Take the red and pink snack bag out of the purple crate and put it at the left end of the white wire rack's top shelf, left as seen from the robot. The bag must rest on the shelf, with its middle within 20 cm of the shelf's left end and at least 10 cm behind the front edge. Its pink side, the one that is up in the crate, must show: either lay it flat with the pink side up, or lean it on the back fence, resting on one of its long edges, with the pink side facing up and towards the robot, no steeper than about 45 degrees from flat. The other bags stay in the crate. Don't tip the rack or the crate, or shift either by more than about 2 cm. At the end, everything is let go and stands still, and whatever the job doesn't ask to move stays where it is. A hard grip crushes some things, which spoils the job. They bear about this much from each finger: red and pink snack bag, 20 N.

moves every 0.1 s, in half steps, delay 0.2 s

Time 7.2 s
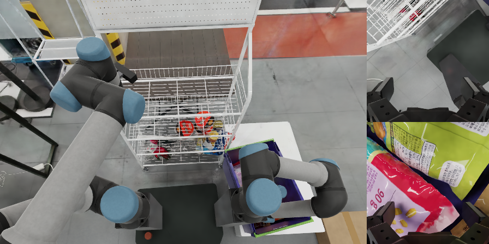C562 R618899330468590531565544438085 L435668354500600499578499438085

R477478516504500507500
R476468520506500508500
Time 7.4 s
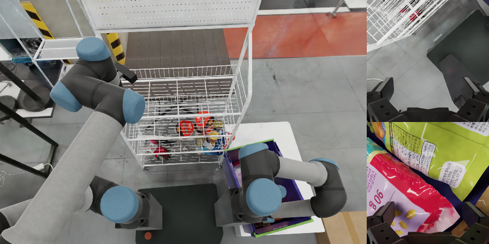C562 R618899330468590531565544438085 L435668354500600499578499438085

R478458519508500510500
R481452518509500511500
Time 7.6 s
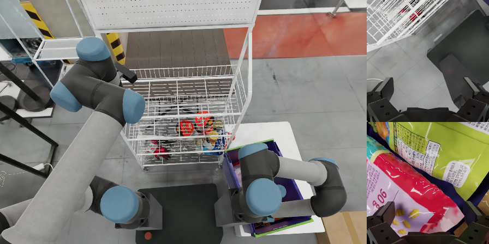C562 R617898331467589532565545439085 L435668354500600499578499438085

R484444512511500513495
R487440509513500514495
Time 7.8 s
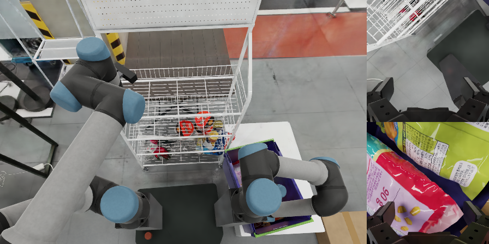C562 R616896332466588533564547439085 L435668354500600499578499438085

R492438506514500516488
R495438503516500517488
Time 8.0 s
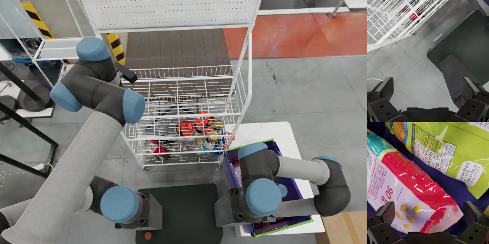C562 R615893333464587535563550441085 L435668354500600499578499438085

R496438501518500519484
R498440499518502519486
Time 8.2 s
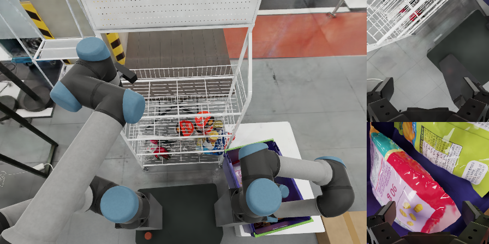C562 R615889334461584537562554442081 L435668354500600499578499438085

R498442499519502520483
R496444499519502520487
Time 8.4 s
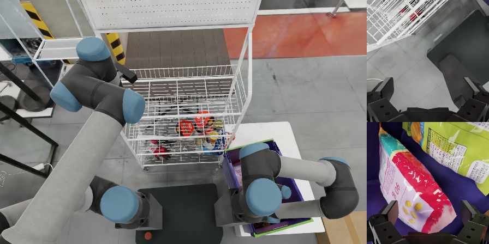C562 R615885334458582539560558444075 L435668354500600499578499438085

R496446499519502522484
R496448501519500522487
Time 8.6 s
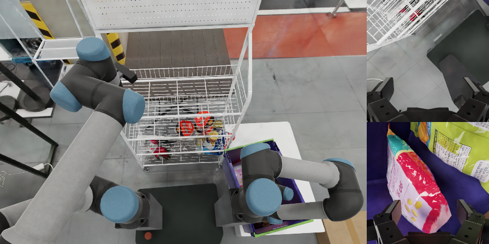C562 R615882333455579543557562446068 L435668354500600499578499438085

R496452501519500522485
R496454501519500520488
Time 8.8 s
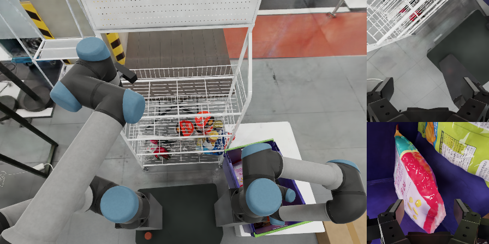C562 R615879333452575546555566449061 L435668354500600499578499438085

R496458501518502519489
R496460501518502519492
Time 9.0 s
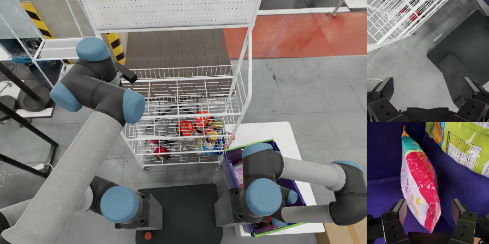C562 R615876333449571548552570451055 L435668354500600499578499438085

R495464503516502517495
R495466503515502514500
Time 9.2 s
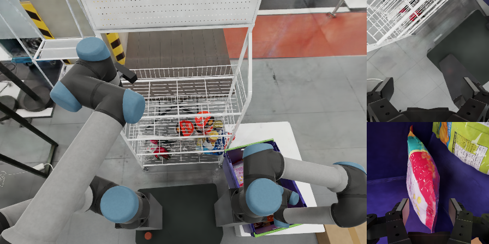C562 R615873333446567551549574454049 L435668354500600499578499438085

R501482498509500511483
R506496493506500508484
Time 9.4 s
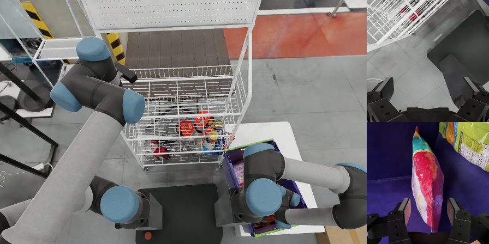C562 R614871334444563553546577457046 L435668354500600499578499438085

R506504493503500505484
R506508493
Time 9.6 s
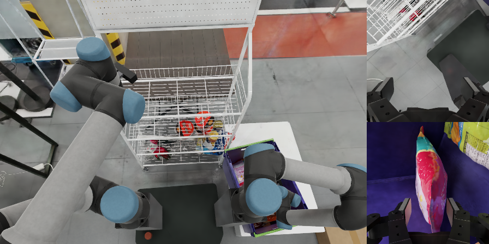C562 R614870334442561555544579458046 L435668354500600499578499438085

R504508495501502502486
R501508496502502501494
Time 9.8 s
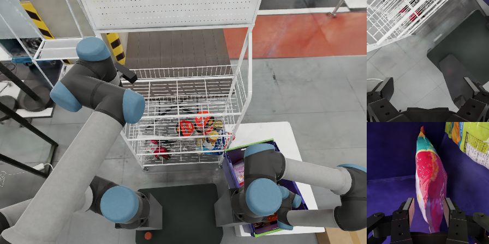C562 R615870333442560555544580459034 L435668354500600499578499438085

R499506498502502501494
R497504497500500500494
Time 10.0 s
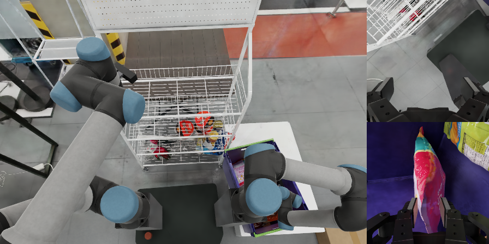C562 R616870333442560555544580459030 L435668354500600499578499438085

R494504498
R494504500
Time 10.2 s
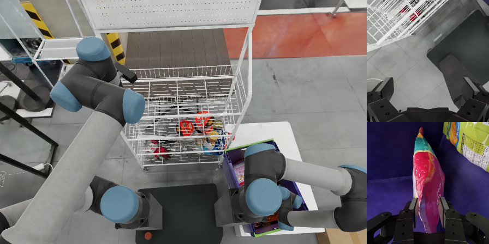C562 R616870333442560555544580459026 L435668354500600499578499438085

R494504500
R494502500
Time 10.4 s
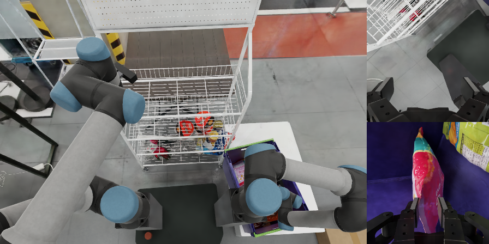C562 R616870332442560555544580459024 L435668354500600499578499438085

R496502501
hold
hold
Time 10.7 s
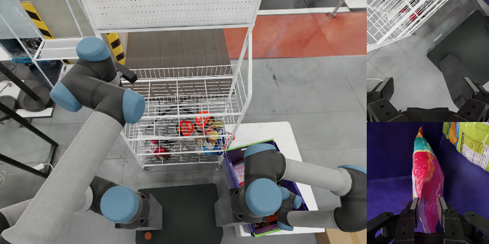C562 R616871332442560555544580459024 L435668354500600499578499438085

hold
hold
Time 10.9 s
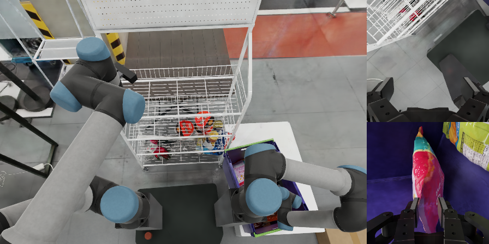C562 R615871332442560555544580459024 L435668354500600499578499438085

R503498497
R508500494
R508500494
R507500496
R507498496
R507498498
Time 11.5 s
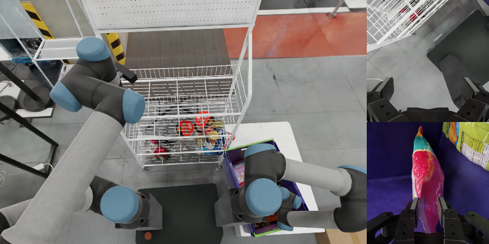C562 R616871332442560555543580459024 L435668354500600499578499438085

R507498498
R507498498
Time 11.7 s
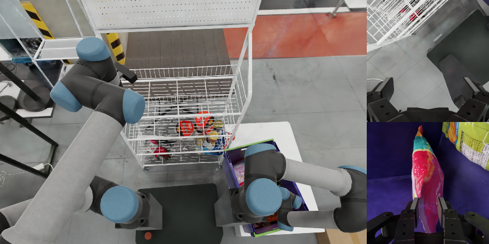C562 R616871332441559555543580459024 L435668354500600499578499438085

R506498500
R506498500
R506498500
R504500499
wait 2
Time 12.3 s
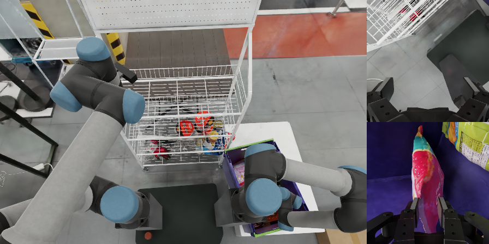C562 R616871332441560555543580459024 L435668354500600499578499438085

hold
hold
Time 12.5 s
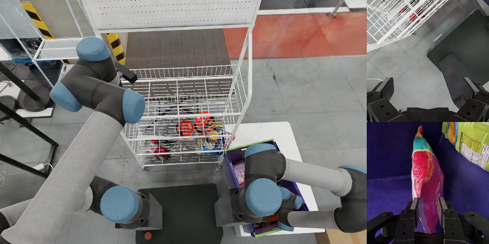C562 R616871332442560555543580459024 L435668354500600499578499438085

R500498500500502500505
R499498502500502500505
R500500500500500500496
R500502500
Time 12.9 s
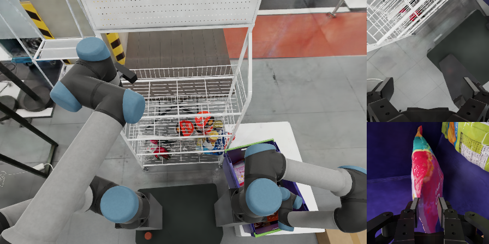C562 R616871332442560555543580459024 L435668354500600499578499438085

R500502500501500502495
R498502499501500502492
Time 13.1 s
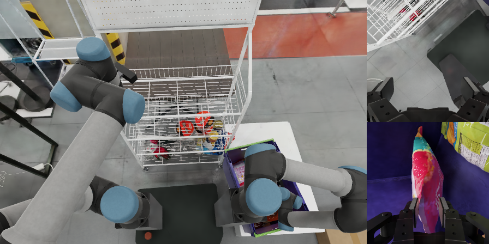C562 R617871332442560555544580459028 L435668354500600499578499438085

hold
hold
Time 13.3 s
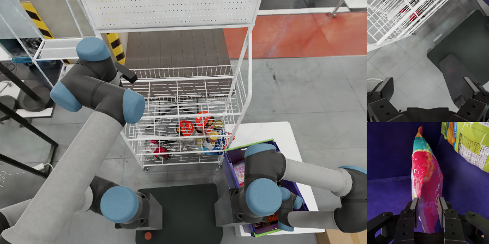C562 R617871332442560555544580459023 L435668354500600499578499438085

R496500501
R496500501
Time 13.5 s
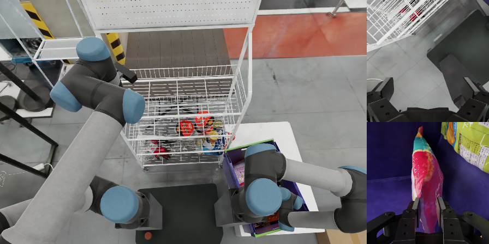C562 R617871332442559555543580459021 L435668354500600499578499438085

R496500501
R496500501
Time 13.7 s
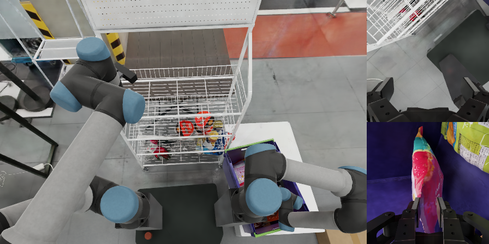C562 R617871332442559555543581459021 L435668354500600499578499438085

R496500501
hold
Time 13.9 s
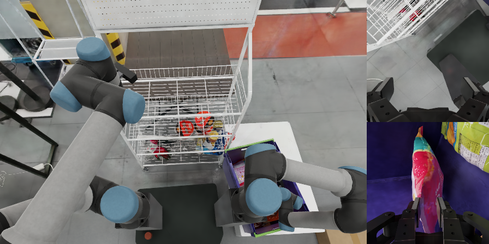C562 R617871332441559556543581459021 L435668354500600499578499438085

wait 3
R498500499500500500505
R498498501500500500505
R500500500500500500496
R501502498
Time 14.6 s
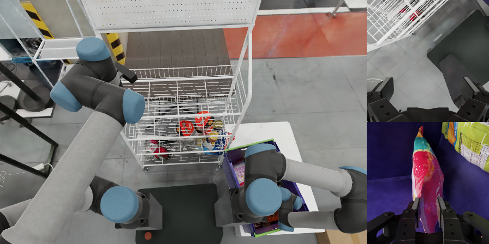C562 R617871332441559556543581459021 L435668354500600499578499438085

R501502498500500500495
R502502499500500500492
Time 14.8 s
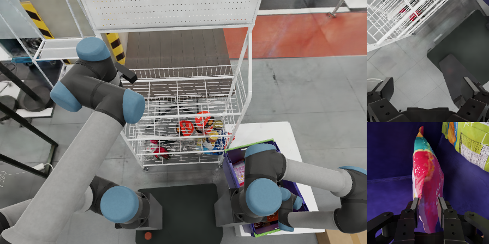C562 R616871332441559556543581459025 L435668354500600499578499438085

hold
hold
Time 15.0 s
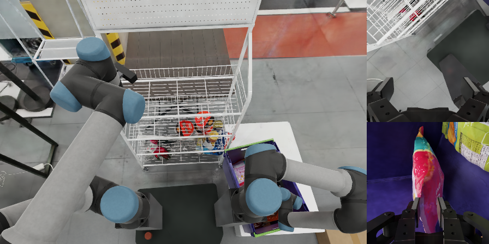C562 R616871332441559556543581459020 L435668354500600499578499438085

hold
hold
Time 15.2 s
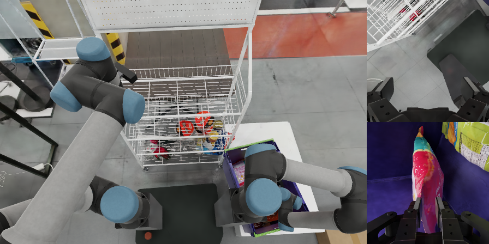C562 R616871332441559556543581460019 L435668354500600499578499438085

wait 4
R504480495
R509462490
R514436487499502498500
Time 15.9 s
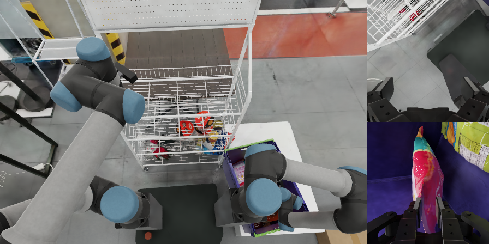C562 R617871332441559556543581459019 L435668354500600499578499438085

R519416482497502497500
R519396484493506494500
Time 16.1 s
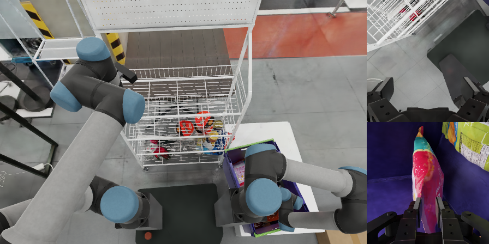C562 R617870331441559556543581460019 L435668354500600499578499438085

R519380484490508491500
R518368488485510486500
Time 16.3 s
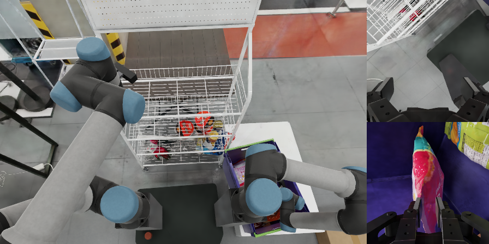C562 R618865330442559556543581459019 L435668354500600499578499438085

R515358490484512483500
R515354492482514483500
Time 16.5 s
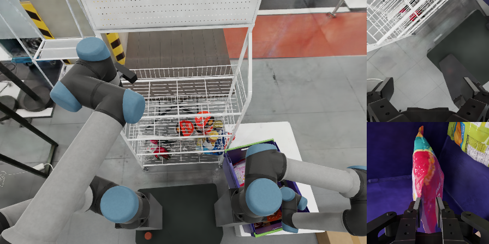C562 R619859329443561555543579457019 L435668354500600499578499438085

R513350491481516480500
R510384494485512486500
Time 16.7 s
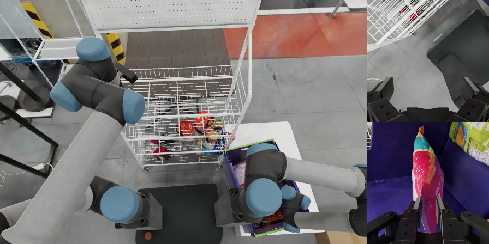C562 R619851329447565554545576453019 L435668354500600499578499438085

R507420496491508489500
R507452498493506494500
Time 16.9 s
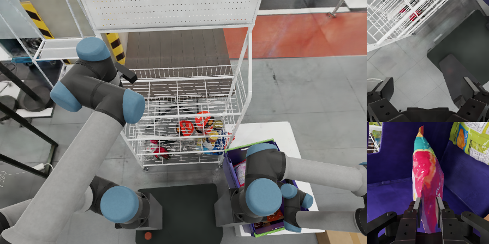C562 R620842328451569553546573449019 L435668354500600499578499438085

R505474497
R504486499
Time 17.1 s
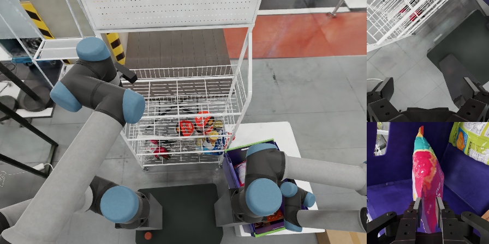C562 R620837328454571553547570447019 L435668354500600499578499438085

R504490499
R504494499
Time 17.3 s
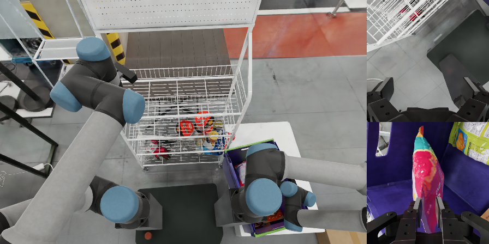C562 R620835328454572552547569446018 L435668354500600499578499438085

R502496499
hold
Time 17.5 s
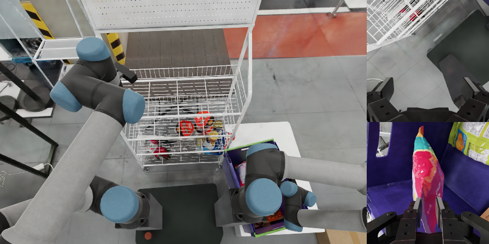C562 R620834328455572552547569445018 L435668354500600499578499438085

hold
hold
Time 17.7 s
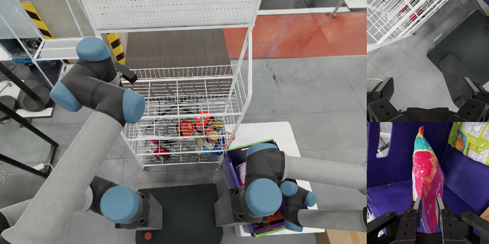C562 R621834328455572552547569445018 L435668354500600499578499438085

hold
R498470506493504496500
R497438512486508492500
R495392519473516486500
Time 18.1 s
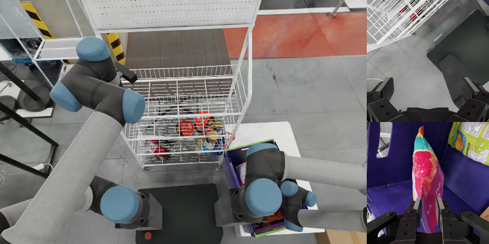C562 R621834328455573552547569445018 L435668354500600499578499438085

R493356527465522482500
R492330531458526478500
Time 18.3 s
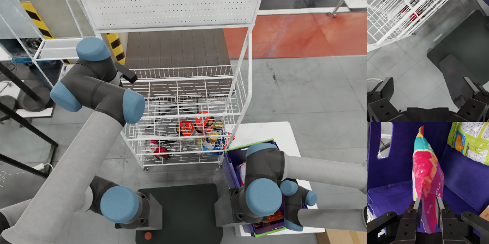C562 R621831328457574551547567442018 L435668354500600499578499438085

R490316535455528475500
R489308534453528475500
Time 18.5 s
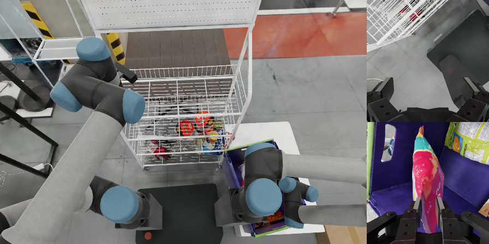C562 R621823329462579547547561436018 L435668354500600499578499438085

R488304536453530475500
R487304534455530475500
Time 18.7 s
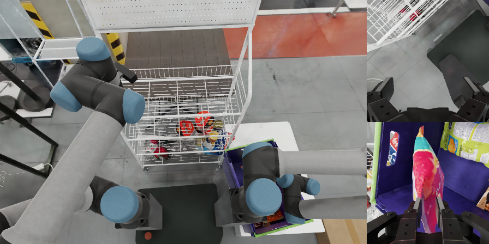C562 R620812331468585541545552428018 L435668354500600499578499438085

R485302533457530476500
R483302533459530476500
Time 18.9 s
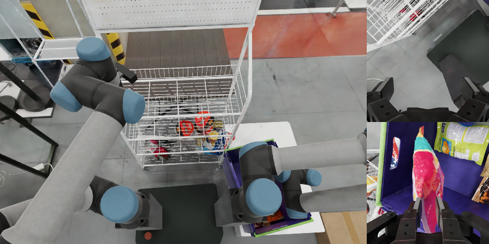C562 R620800333475591534543542420018 L435668354500600499578499438085

R481302532460530479500
R479302530462532481500
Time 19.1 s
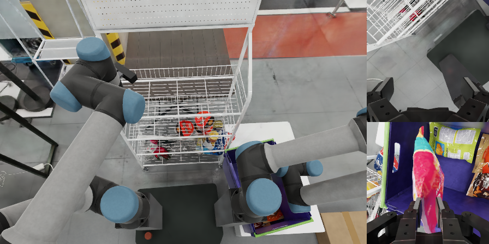C562 R620788335482595527540532414018 L435668354500600499578499438085

R477302529464532482500
R476302527467532485500
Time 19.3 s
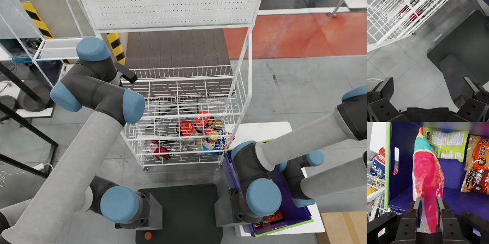C562 R619776337487597519535523409018 L435668354500600499578499438085

R475300524469532485500
R475300522474532489500
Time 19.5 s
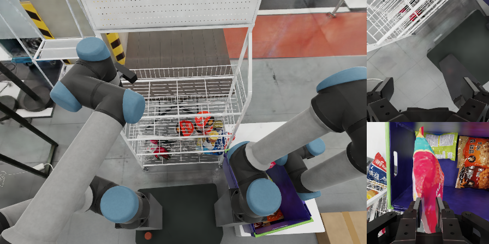C562 R618765339492599512530514406018 L435668354500600499578499438085

R475298522476534489500
R472296519481534493500
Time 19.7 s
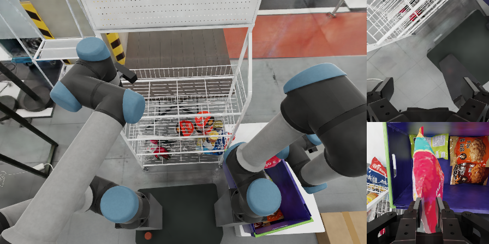C562 R617753340496600506523507403018 L435668354500600499578499438085

R470296519485534494500
R460298516490534497500
